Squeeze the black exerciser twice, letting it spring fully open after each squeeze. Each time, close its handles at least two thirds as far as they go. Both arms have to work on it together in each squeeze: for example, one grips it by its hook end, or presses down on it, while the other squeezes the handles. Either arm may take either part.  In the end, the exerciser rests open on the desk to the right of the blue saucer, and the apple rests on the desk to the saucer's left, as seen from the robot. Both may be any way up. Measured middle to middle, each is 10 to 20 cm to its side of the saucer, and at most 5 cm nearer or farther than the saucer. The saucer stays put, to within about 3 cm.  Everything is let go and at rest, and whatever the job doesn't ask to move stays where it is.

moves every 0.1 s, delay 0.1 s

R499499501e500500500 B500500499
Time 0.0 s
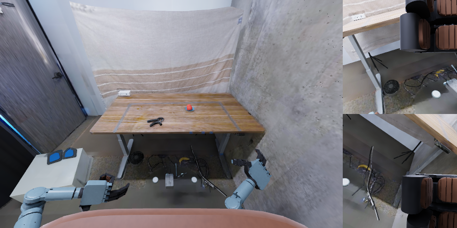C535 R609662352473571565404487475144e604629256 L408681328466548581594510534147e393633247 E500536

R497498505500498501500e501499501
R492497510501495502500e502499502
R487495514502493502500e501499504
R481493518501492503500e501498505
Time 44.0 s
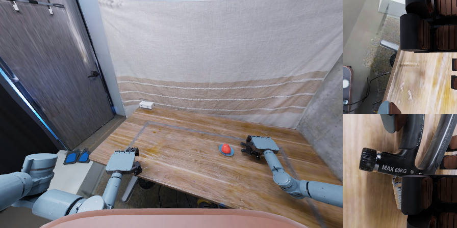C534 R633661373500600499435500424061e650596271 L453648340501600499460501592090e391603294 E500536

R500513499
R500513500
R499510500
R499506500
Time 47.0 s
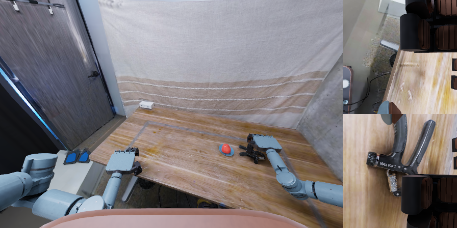C534 R629655371501600499437500423086e652593270 L453648340501600499460501592090e391603294 E500536

R389485515501474500500e474504530
R444490507501487501500e486501515
R490497502
hold
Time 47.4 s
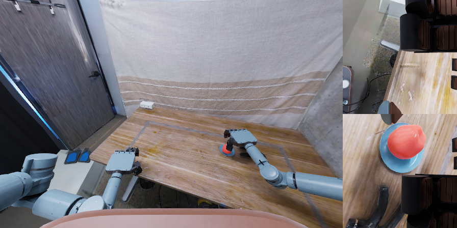C534 R598650376500600500459500409086e646594278 L453648340501600499460501592090e391603294 E500536

hold
hold
hold
R501505497
R503510494
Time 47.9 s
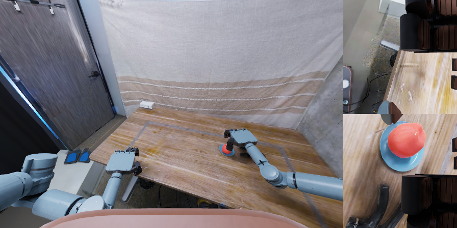C534 R598650376500600500459500409086e646594278 L453648340501600499460501592090e391603294 E500536

R503507496
R501507498
R500510499
R500512500
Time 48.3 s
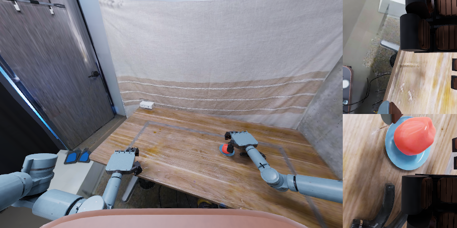C534 R599654374500600500458500409086e645595277 L453648340501600499460501592090e391603294 E500536

R500512500
R499512500
R499512500
R500512500
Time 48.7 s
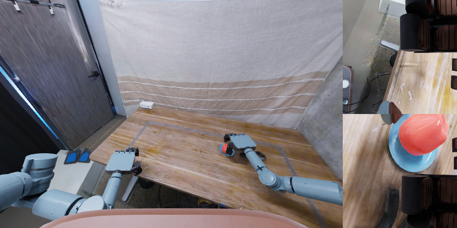C534 R599659375500600500458500409087e643597277 L453648340501600499460501592090e391603294 E500536

R500512500
R501507502500501499473
R502503505500501499473
R502503506500500500460
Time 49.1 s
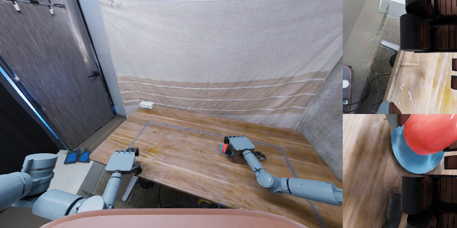C534 R599663375500600500458500409061e641599278 L453648340501600499460501592090e391603294 E500536

R502503506500499500462
R501502503500500500486
R500501500500500500489
R499500500500500500489
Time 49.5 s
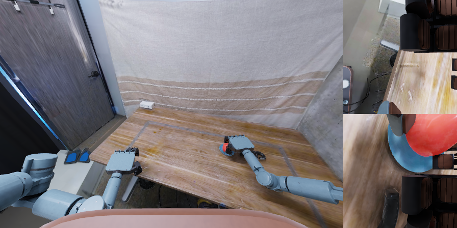C534 R600664377500600500458500409042e640599279 L453648340501600499460501592090e391603294 E500536

R500499500500500500489
R500497500
R500495500
R500491500
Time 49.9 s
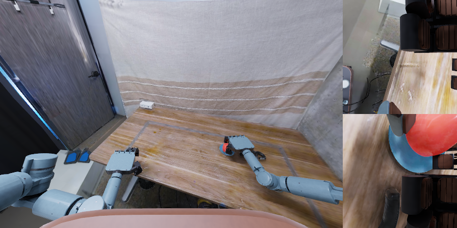C534 R600664377500600500458500409042e641599279 L453648340501600499460501592090e391603294 E500536

R500488500
R500486500
R500485500
R500492501
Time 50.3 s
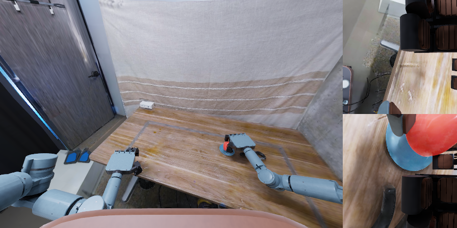C534 R600659376501600500458500409042e643597278 L453648340501600499460501592090e391603294 E500536

R500492501
R500488500
R500491500
R500497500
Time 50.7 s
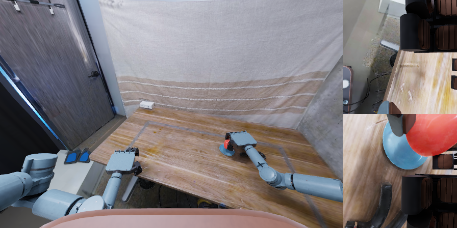C534 R600655377500600500458500409042e644596278 L453648340501600499460501592090e391603294 E500536

hold
hold
R490502503500499500490e494502505
R463507511500495500490e478507516
R434510518500490500490e460511526
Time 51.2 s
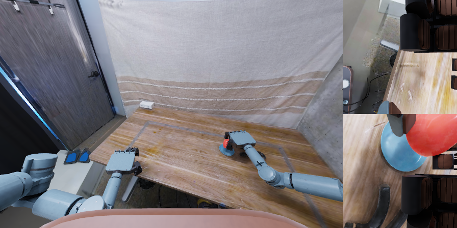C534 R597656378500600500459500409041e641596280 L453648340501600499461501592090e391603294 E500536

R422508519500489500490e451510527
R425502515500490500490e452506523
R449499509501493500490e467503514
R478498503501497501490e487501505
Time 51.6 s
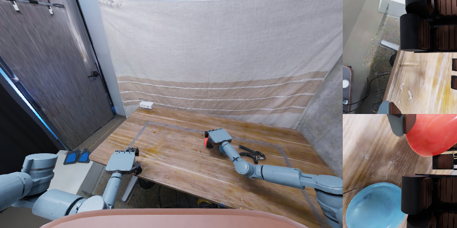C534 R567658385500600500473500404041e624600290 L453648340501600499460501592090e391603294 E500536

R496499501
hold
hold
hold
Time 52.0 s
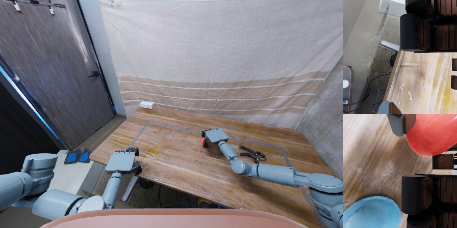C534 R564658386500600500474500403041e621600291 L453648340501600499460501592090e391603294 E500536

hold
R500505500
R500511500499500499490
R500514499
R500514499
R500510500
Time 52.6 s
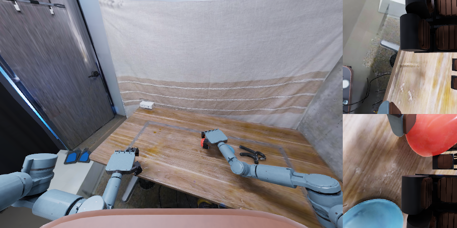C534 R564662386500600499474499403041e619601291 L453648340501600499460501592090e391603294 E500536

R500505500
R500503500
R500502500
R499500499501500500525e500505496
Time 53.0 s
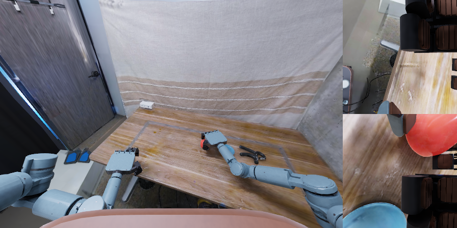C534 R564664386500600499474500403041e618602291 L453648340501600499460501592090e391603294 E500536

R499500498500500500525e501505495
R500501497499500500540
R499500496500500500530
R499500497500500501516
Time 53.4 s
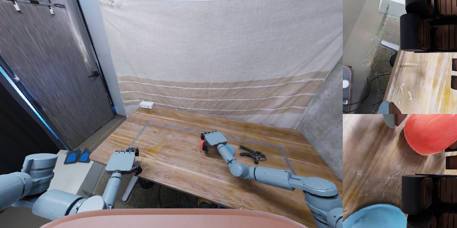C534 R564665385501600500475500403076e618603290 L453648340501600499460501592090e391603294 E500536

R500500499500500501506
R501497500
R500494499
R500490500
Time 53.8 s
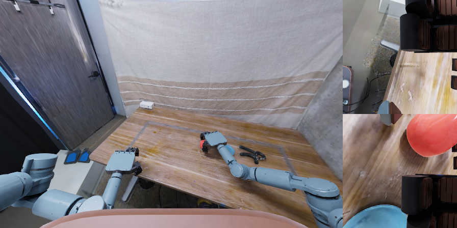C534 R564664385500600500475500403086e619603289 L453648340501600499460501592090e391603294 E500536

R500487500
R500492500
R500492500
R500488500
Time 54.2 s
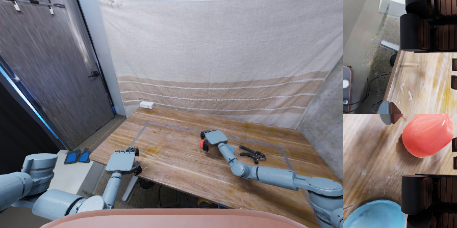C534 R563660384501600499475500403086e621602289 L453648340501600499460501592090e391603294 E500536

R500485501
R500486500
R500492500e503503496
R500492500e503503496
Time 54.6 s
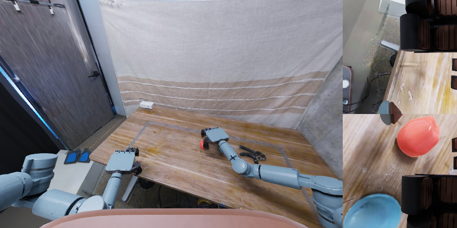C534 R564655385500600500475500403086e624601289 L453648340501600499460501592090e391603294 E500536

R500489499
R499486500
R500486501
R500491500
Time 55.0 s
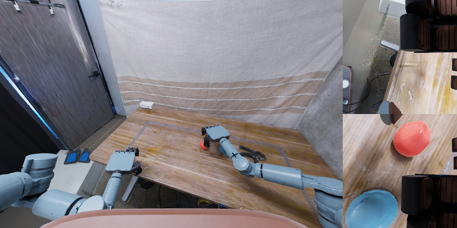C534 R564650384501600499475500403086e625600289 L453648340501600499460501592090e391603294 E500536

R500498500
hold
hold
R498500497e500500500
R493502489501499498500e500502498
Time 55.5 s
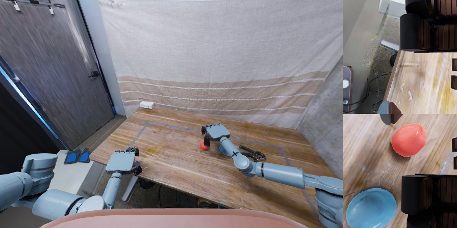C534 R563648384500600500475500403086e626600289 L453648340501600499460501592090e391603294 E500536

R486505479503497497500e499505496
R480507468503497498500e499508494
R478507459503497498500e499509493
R476507450503497499500e499510492
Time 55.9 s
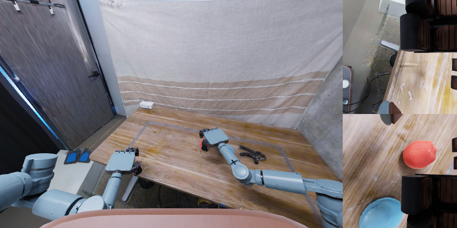C534 R557650374504600504478505403086e625602287 L453648340501600499460501592090e391603294 E500536

R477504444503497500500e498512490
R481503440e499512489
R487501438e499512489
R492498438499500502500e499512488
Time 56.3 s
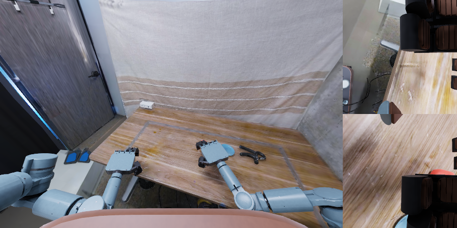C534 R548651350505600508481509402086e625607283 L453648340501600499460501592090e391603294 E500536

R498496442497501503500e500511488
R503496448496502503500e500510489
R506496455495503503500e499508491
R507497464495503502500e499507492
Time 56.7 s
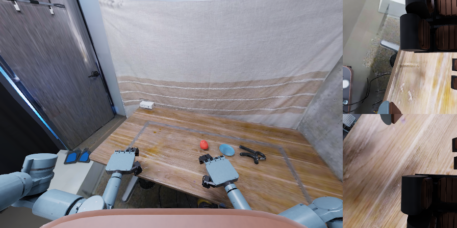C534 R548649326501600504478505403086e624612278 L453648340501600499460501592090e391603294 E500536

R507497474496503502500e500505493
R505498485e500503496
R501499495e500501499
hold
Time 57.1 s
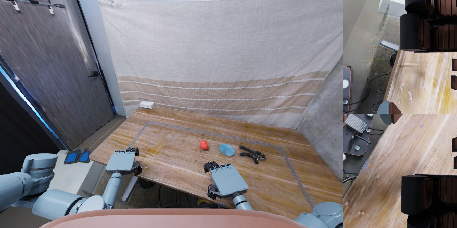C534 R550648316499600500474500403086e624614276 L453648340501600499460501592090e391603294 E500536

hold
hold
hold
hold
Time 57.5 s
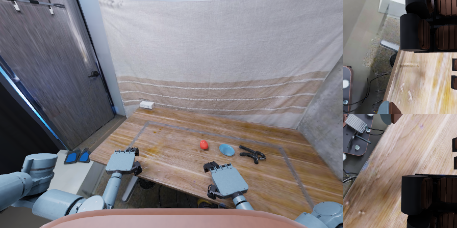C534 R551648316500600500474500403086e624614276 L453648340501600499460501592090e391603294 E500536

hold
hold
hold
hold
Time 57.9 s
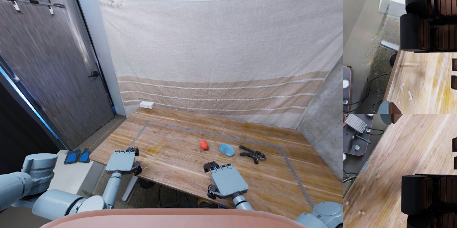C534 R551648316500600500474500403086e624614276 L453648340501600499460501592090e391603294 E500536

hold
hold
hold
hold
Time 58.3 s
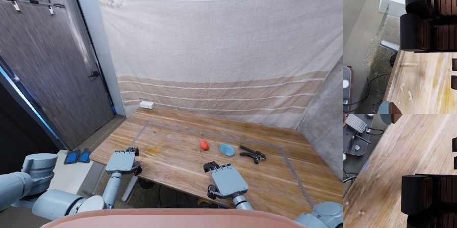C534 R551648316500600500474500403086e624614276 L453648340501600499460501592090e391603294 E500536

done
